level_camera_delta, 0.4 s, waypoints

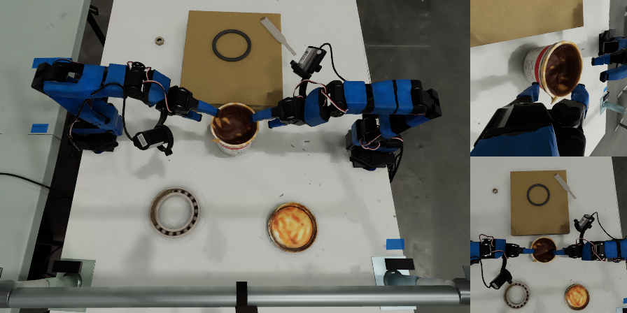R 78 543 277, -65 76 5, 76 64 11, 52. L -67 540 290, 65 76 -3, 74 -65 -18, 51. Camera 660, 1 94 34, 100 -1 0

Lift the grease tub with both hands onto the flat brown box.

R486536502500500503499 L515536500500500498501
